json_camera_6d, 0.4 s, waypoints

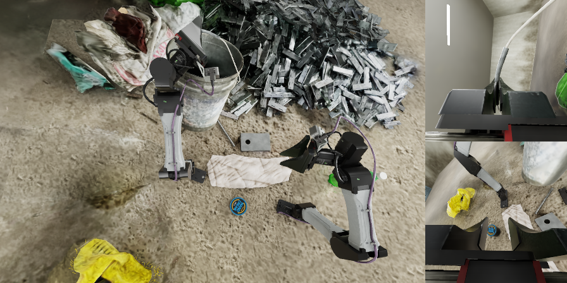R 266 61 680, -97 -14 21, 25 -67 70, 45. L -39 -342 527, 69 -71 -10, 5 -10 99, 4. Camera 1058, 2 -26 -97
{"right": {"position": [0.266, 0.061, 0.680], "rotation": [-0.038, -0.731, -0.681, 0.247, -0.668, 0.703], "gripper": 0.045}, "left": {"position": [-0.039, -0.342, 0.527], "rotation": [0.719, 0.694, 0.035, 0.047, -0.099, 0.994], "gripper": 0.004}}

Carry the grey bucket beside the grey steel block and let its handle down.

{"right": {"position": [0.281, 0.029, 0.641], "rotation": [0.069, -0.822, -0.566, 0.177, -0.548, 0.818], "gripper": 0.044}, "left": {"position": [-0.005, -0.354, 0.517], "rotation": [0.662, 0.749, 0.037, 0.129, -0.163, 0.978], "gripper": 0.000}}
